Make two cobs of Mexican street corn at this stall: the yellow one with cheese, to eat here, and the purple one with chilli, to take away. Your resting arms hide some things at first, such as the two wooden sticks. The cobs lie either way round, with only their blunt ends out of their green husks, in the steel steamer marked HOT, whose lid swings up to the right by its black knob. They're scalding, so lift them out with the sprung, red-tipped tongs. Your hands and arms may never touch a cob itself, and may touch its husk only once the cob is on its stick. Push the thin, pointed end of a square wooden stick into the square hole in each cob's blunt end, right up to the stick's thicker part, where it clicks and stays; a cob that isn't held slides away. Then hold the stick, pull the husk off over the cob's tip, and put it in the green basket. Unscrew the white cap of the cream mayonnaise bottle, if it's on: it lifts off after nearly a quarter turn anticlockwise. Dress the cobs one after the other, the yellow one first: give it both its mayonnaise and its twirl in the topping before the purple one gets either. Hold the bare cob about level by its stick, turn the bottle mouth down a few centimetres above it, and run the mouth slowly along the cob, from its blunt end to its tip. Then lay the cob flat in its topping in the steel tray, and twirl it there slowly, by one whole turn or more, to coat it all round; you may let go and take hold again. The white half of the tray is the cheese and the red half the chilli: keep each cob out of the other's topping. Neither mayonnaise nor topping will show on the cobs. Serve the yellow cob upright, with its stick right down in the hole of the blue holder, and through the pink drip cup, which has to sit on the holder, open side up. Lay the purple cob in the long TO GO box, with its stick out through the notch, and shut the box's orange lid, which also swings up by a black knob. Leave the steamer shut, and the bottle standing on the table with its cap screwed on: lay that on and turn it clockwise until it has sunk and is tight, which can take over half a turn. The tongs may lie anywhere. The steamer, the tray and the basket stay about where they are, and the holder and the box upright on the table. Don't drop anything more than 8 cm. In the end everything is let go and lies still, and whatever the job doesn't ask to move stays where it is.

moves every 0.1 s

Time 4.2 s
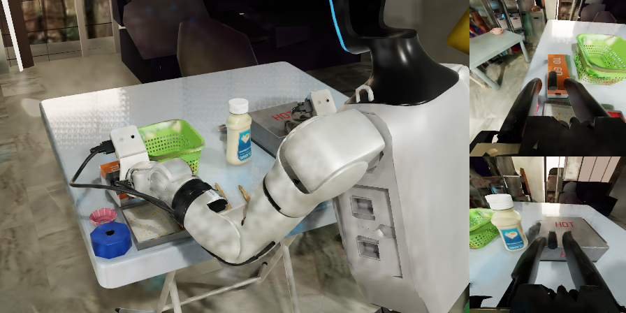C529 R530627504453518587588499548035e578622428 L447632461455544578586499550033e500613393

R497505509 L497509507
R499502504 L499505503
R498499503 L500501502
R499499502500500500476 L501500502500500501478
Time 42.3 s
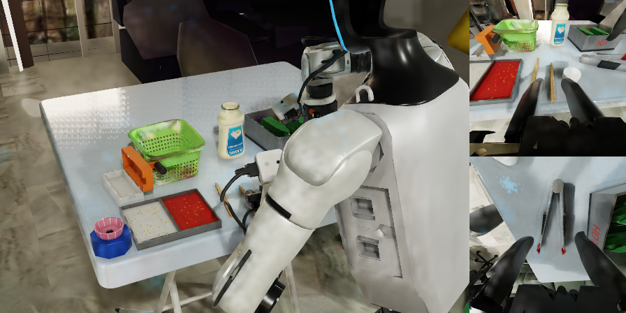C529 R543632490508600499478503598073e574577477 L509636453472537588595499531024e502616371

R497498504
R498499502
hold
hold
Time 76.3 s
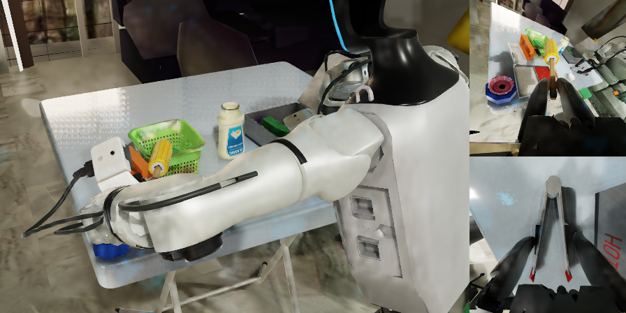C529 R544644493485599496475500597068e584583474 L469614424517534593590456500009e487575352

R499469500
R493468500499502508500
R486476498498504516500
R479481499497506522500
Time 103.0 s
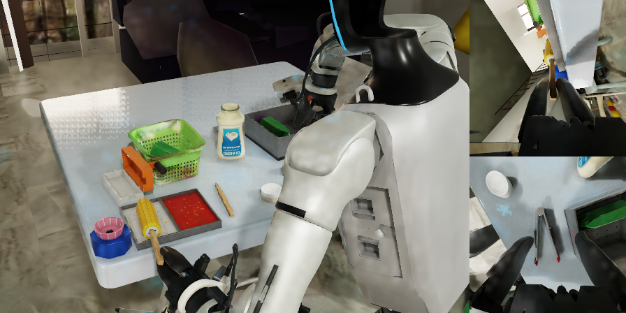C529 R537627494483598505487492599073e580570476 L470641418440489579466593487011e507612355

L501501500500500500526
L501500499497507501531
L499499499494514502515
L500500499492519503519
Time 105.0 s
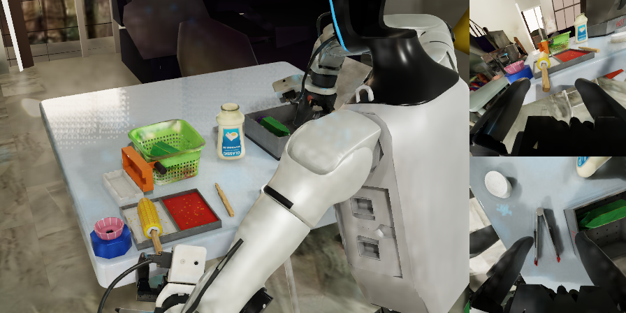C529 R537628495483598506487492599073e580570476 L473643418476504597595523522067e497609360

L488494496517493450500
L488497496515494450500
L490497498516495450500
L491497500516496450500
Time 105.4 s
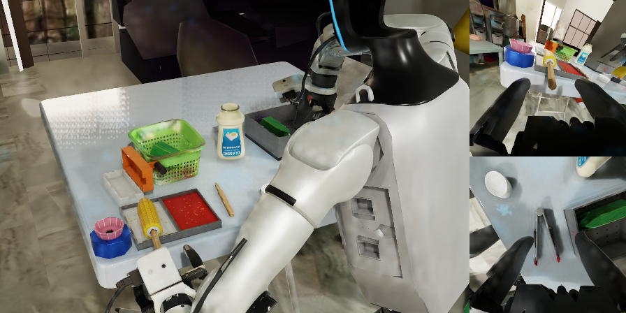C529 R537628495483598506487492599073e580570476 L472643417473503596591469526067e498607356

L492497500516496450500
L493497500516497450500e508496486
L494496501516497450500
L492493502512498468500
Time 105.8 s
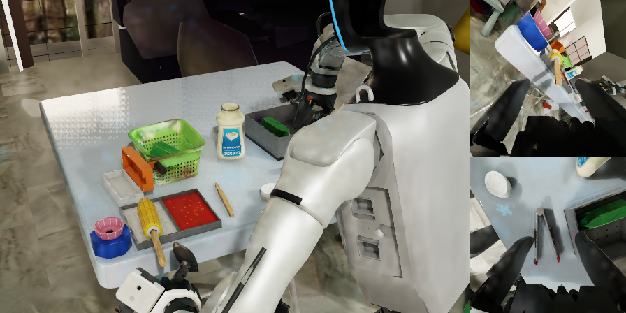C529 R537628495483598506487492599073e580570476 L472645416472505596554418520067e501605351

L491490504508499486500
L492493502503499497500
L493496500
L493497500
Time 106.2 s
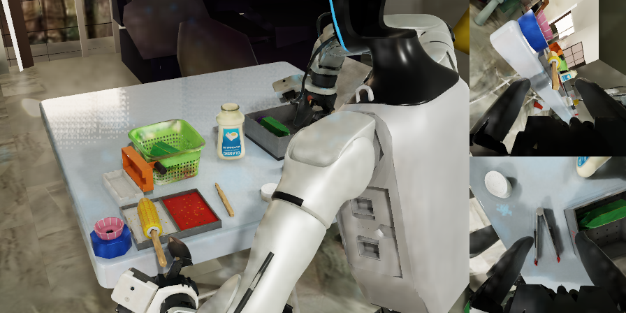C529 R537628495483598506487492599073e580570476 L471643417473503596543411515067e502606351

L493497499
L495498500
L497499500
L498499500
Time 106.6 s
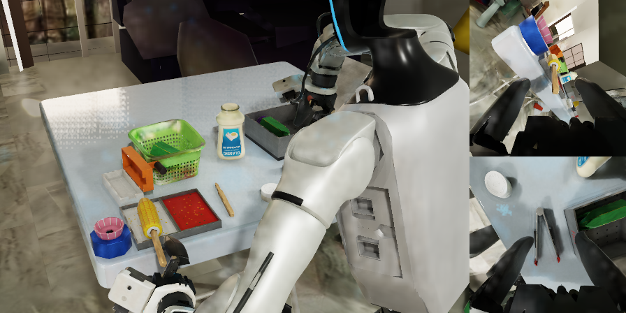C529 R537628495483598506487492599073e580570476 L470642417471503596543411515067e502606351

hold
hold
hold
hold
R507509498499497494500 L502497500500499501467
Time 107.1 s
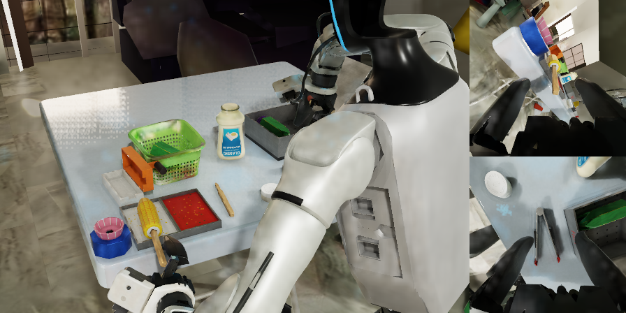C529 R537628494483598505487492599073e579571476 L469642417471503596543411516061e502605351

R513517497498494488500 L504494500500498501467
R518523497497491483500 L504494500501498501460
R518523498498491483500 L502497501501499501462
R515524499498493486500 L501499501500500500473e510506498
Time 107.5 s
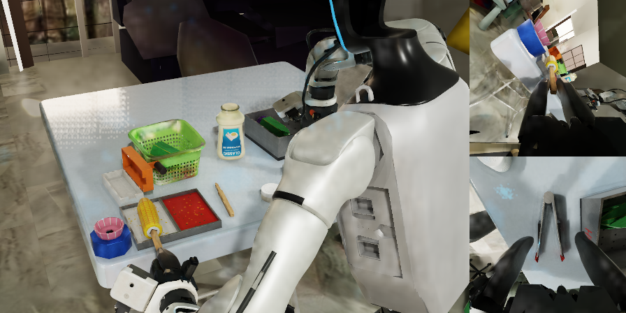C529 R541634493498600501478499597073e576572477 L470641417469502595543411516009e502605349

R511525500499495490500 L501500500500500500492e512507498
R507526501500497495500 L501500500496501511492
R504526501 L501500501492502522492
R501518502 L501500500490501529492
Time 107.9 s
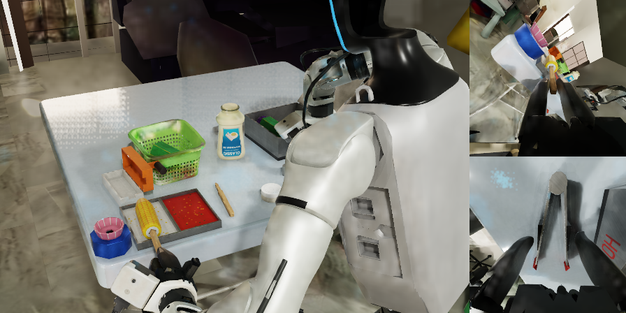C529 R545643492507600500474502596073e573577477 L470640417469502595551416519009e505607349

R499510501 L502501500490501530492
R500503501 L502501500490500531492e509508503
L502501500490500531492
R499500499499500500467 L502501500490500531492
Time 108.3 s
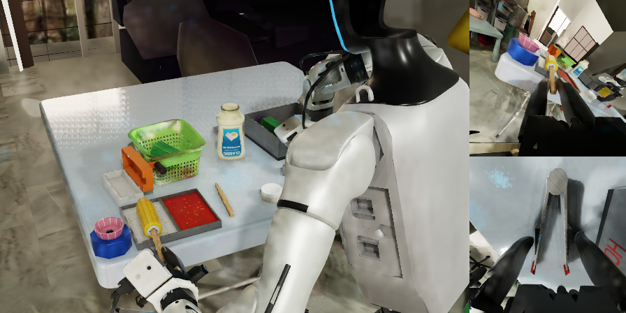C529 R544646493507600501473501596068e573578477 L470640417469502595580446527009e507609351

R500500499499500500467 L501501498490500531492
R500500499499500500479 L502501499490501531492
R500500499500500500495 L503501500490501531492
R500485500 L503501500490501530492
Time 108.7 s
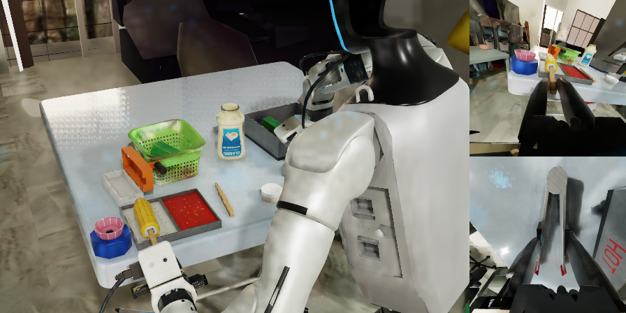C529 R544646493507600500473501596043e573578477 L469640417469502595592477531009e507610352

R500470500 L504502500490501530492
R496466505503504506500 L504502500490501530492
R494472508505508512500 L504502500490501530492
R490476510506512517500 L504502500490500530492
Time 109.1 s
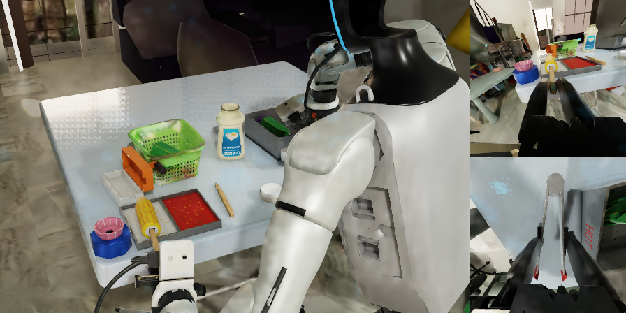C529 R544636495501600503478497597042e576573477 L470640417470502595594515530009e506611354

R487476511507512519500 L503502500490500530492
R486477512508512519500 L504502500490501530492
R485476512508512519500 L503502500490501530492
R485477512508512519500 L503502499490500530492
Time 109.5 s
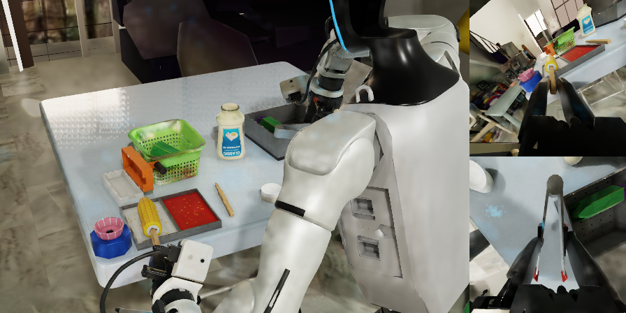C529 R540628499479597515497484599042e583570475 L470640417470502595580555524009e505611355

R485478513508512519500 L501502499490500530492
R485479513508512519500 L501502499490500530492
R485479513509511520500 L500502499490499531492
R486480513509512520500 L499502498490499531492
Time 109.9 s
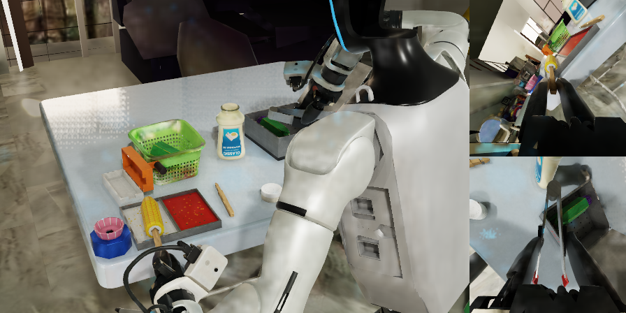C529 R537622504464589529516475596042e588568473 L471641418471502596556581515009e506611353

R486480514509512520500 L499501498490499531492
R485481514509512521500 L498501498490499531492
R486481514509512520500 L498501498490498532492
R487482514509512520500 L497501498490498532492
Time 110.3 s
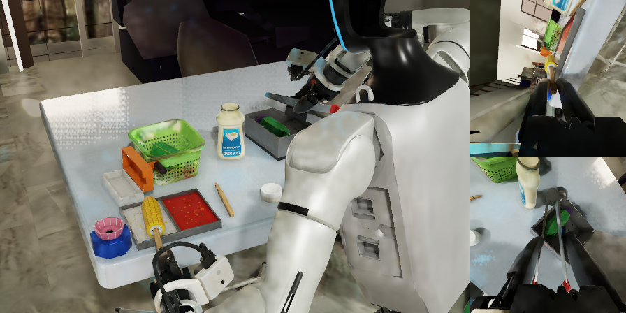C529 R534619508452578541533472590042e591567471 L472641418472502596529596506009e507610352

R487482514509512521500 L497501498490498532492
R489484515509512520500 L497500498490498532492
R490485515509512520500 L497500497490498532492
R490487515509512520500 L498500497490499532492
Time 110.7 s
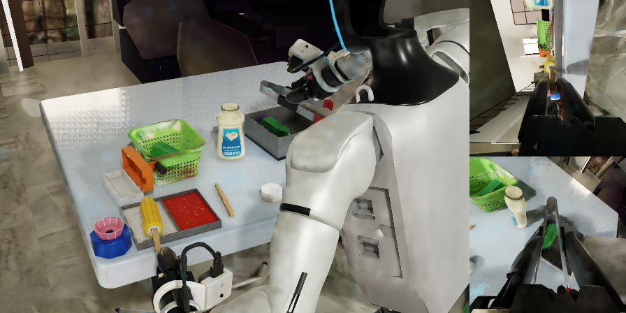C529 R530614512444561556551473582042e593567470 L471641418471503596493600495009e508610350

R491488515509512520500 L499500498490499532492
R491489514509513520500 L500500498490499532492
R492489514509513519500e499524504 L499500498490499532492
R492490514510512519500e498529504 L500500498490499532492
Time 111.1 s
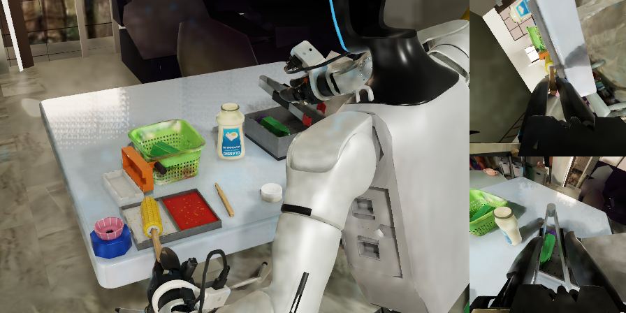C529 R527615516443543570570481569042e592573471 L471641418471503596454587483009e509610350

R491484516512512521500 L500500498491499532492
R490478519513512520500 L500500498491499530492
R495488515510510516500 L500501498492499526492
R498492512508509512500 L500501498493499522492e495497500
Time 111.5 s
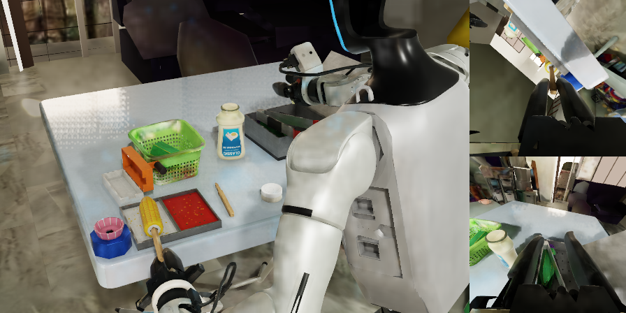C529 R524611521445523581581491558041e590583472 L471641418471503596429566476009e509610350

R499493511508508511500 L500501498496499514492e492496500
R499496509507508511500 L501501497498499507492
R498496509507508511500 L501501497
R499496507505506508500 L499500497
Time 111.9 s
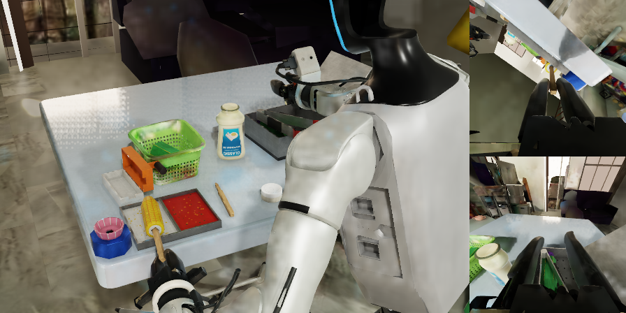C529 R523611524451511587587498549041e587589472 L471641418471503596423559475009e507609350

R500495505504503504500 L499500497
R501495502503501502500 L499500497e497498499
R499496500 L499500498e497498500
R499497500
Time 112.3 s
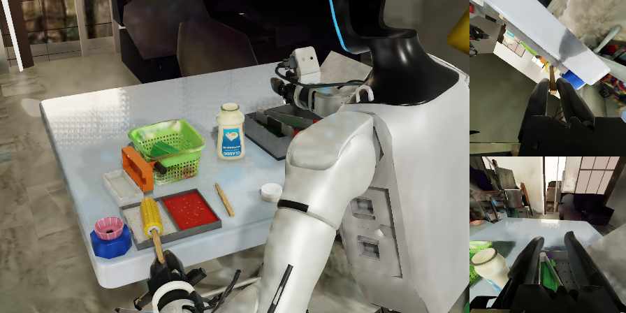C529 R523610525453508588588499547041e586591472 L471641417471503596423558474009e507608350

R500498500
R500498500
hold
L500500500500500500540
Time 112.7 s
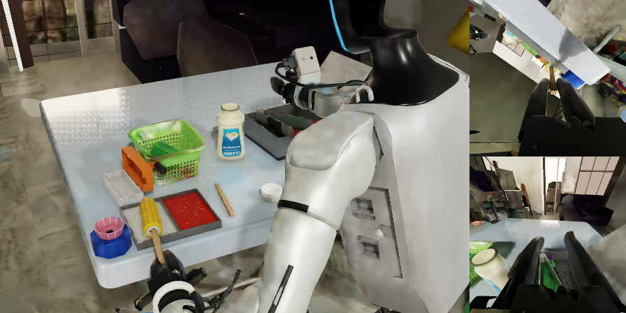C529 R523610525453507588588499547041e586591472 L471641417470503595423559474013e507609350

L500500500500500500540
L500499500506500482540
L500499500512499465529
L501498501517500452516
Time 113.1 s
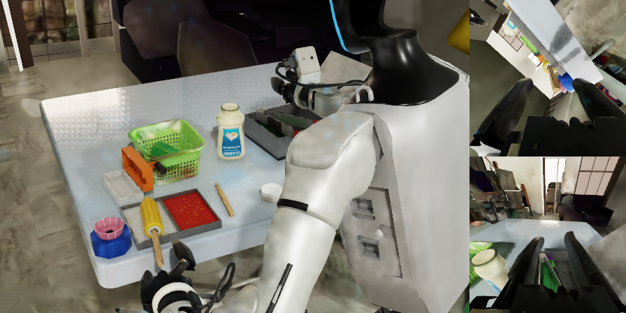C529 R523610525453507588588499547041e586591472 L471642417469504595440577478062e506608350

L501498502518499448507
L501497501518500448500
L500497501519499448500e489494503
L500497501519499448500
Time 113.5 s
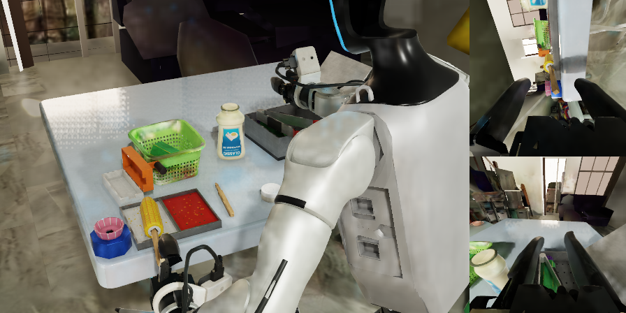C529 R523610525453507588588499547041e586591472 L471641417470503595488599493065e504606350

L500498500518499447500
L502499500518499446500
L501498499518499447500
L500497500519499447500
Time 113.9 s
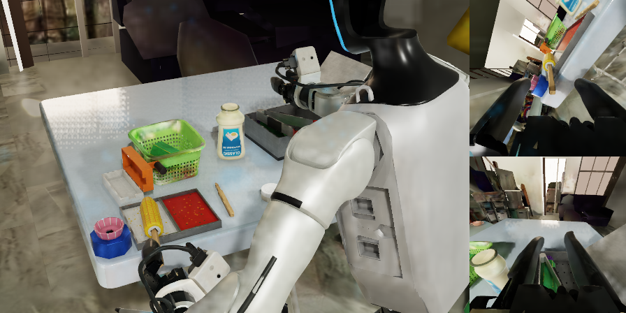C529 R523610525453507588588499547041e586591472 L471642417470504595555582513065e501607353

L500496500519499447500
L499495499519498448500
L498495498519497449500
L497495499519497449500
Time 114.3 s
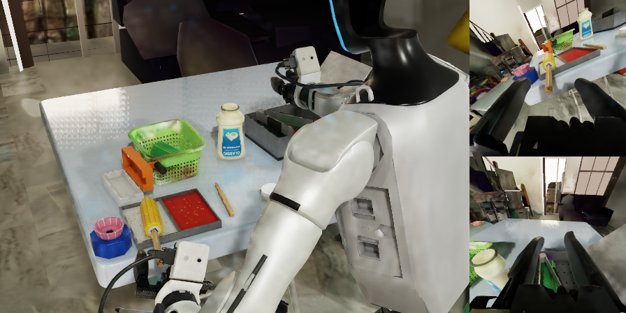C529 R523610525453507588588499547041e586591472 L471641417472504596591531526065e501609355

L497496499519497448500
L498497499519497448500
L498500499517497447500
L499498501504500463494
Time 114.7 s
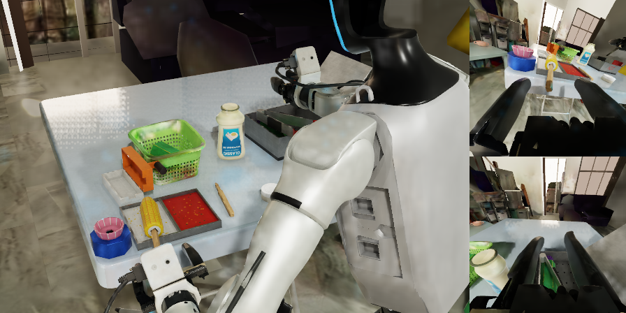C529 R523610525453507588588499547041e586591472 L471641417470504595590469530065e501606352

L498496503492504479494
L500496505484508491490
L503499507482508492494
L503499507481509493490
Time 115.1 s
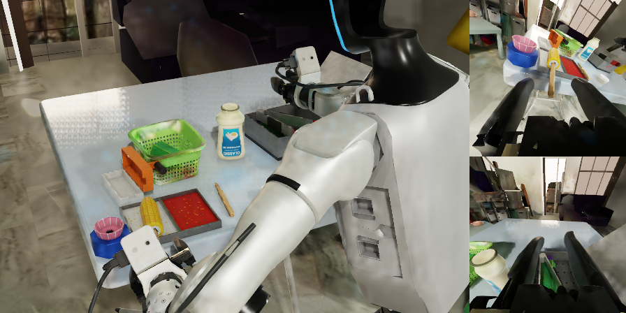C529 R523610525453507588588499547041e586591472 L469640417479525594588462530054e495596349

L503499507481509493493
L502499506481508494490
L502500505481508494493
L501501504480508494490
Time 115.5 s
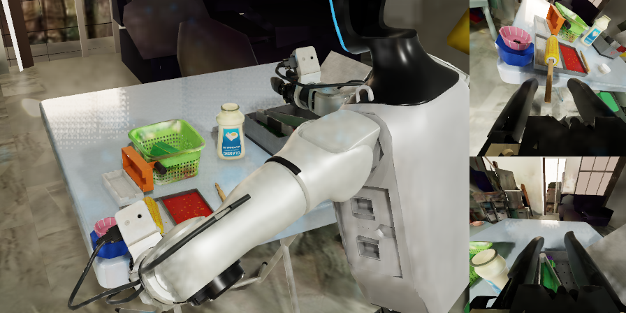C529 R523610525453507588588499547041e586591472 L470639419491547588588463529042e489586350

L500501503480508493493
L499502503479508493490
L499502502479507494493
L498502501479507494492
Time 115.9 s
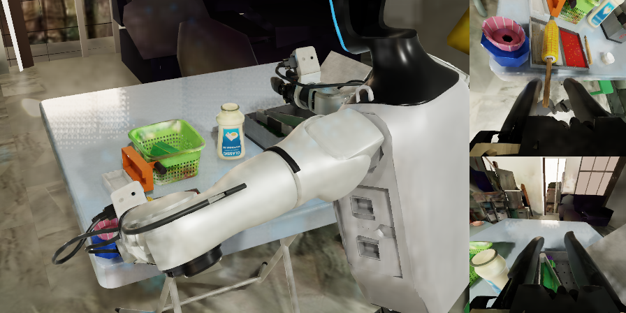C529 R523610525453507588588499547041e586591472 L470639421504567574589464528031e485582355

L497503501479507494495
L497503502479507494500
L496503501479507495500
L495503499478507495500
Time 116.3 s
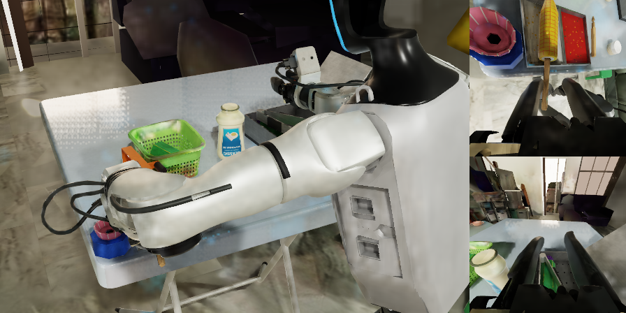C529 R523610525453507588588499547041e586591472 L470639424517581556589463527027e481582364

L494503499478507496500
L493504499478507496500
L492504500479507496500
L490503500478507496500
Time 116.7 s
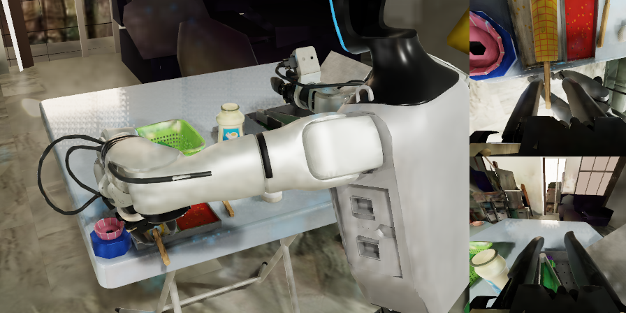C529 R523610525453507588588499547041e586591472 L471641426529590533589462526027e478582379

L488503499478506497500
L488502497485503500500
L488500495492500502500
L490497497498499503500
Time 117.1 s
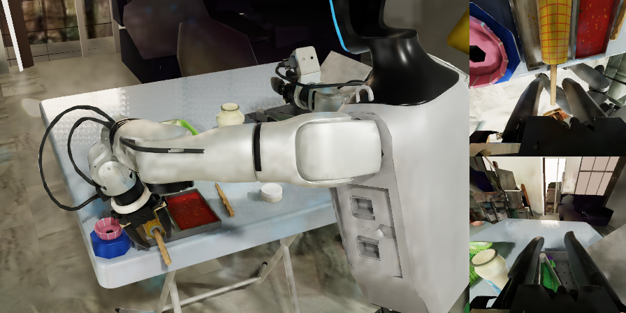C529 R523610525453507588588499547041e586591472 L469642425533593516589464528027e479581390

L494496502500500503500
L495495504501500503500
L494495504501500503500
L496496504
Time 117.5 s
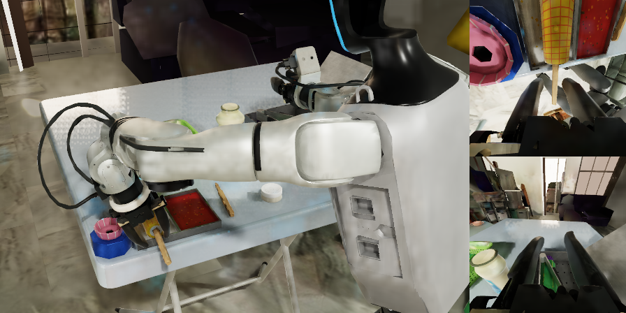C529 R523610525453507588588499547041e586591472 L468642425531594516589465528027e479580390

L497497503
L499499502
hold
hold
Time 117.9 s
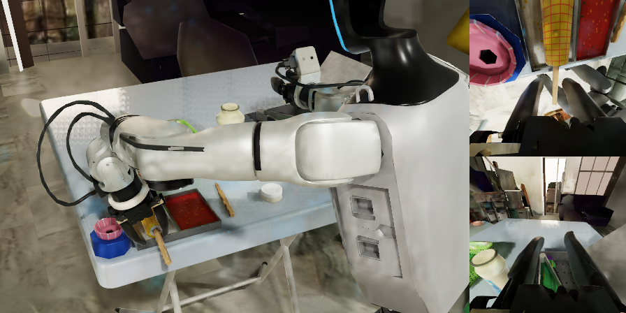C529 R523610525453507588588499547041e586591472 L468641425531594516590466528027e479580391

hold
R501502497494498496507 L503505504501498500500
R503505494488495492507 L507510507501495500500
R505509492483494488513 L507509506501495500500
R504511490482494488509 L506504504501497499500
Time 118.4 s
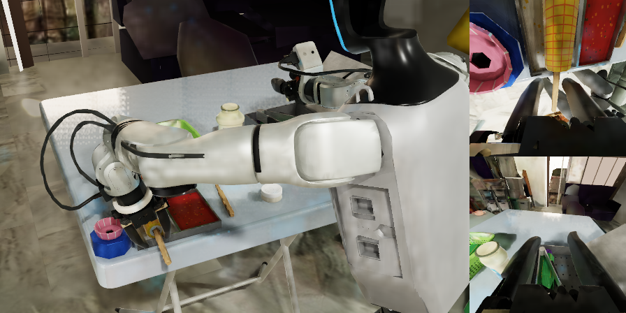C529 R525611523450522584586496552053e589585472 L468644427528594518589468531027e479582391

R504513489481494488513 L503500502500499499472
R504512489482494489509 L503501500500500498472
R504513490482494489511 L503501499500500498485
R504513490482494489507 L502501499500500499491
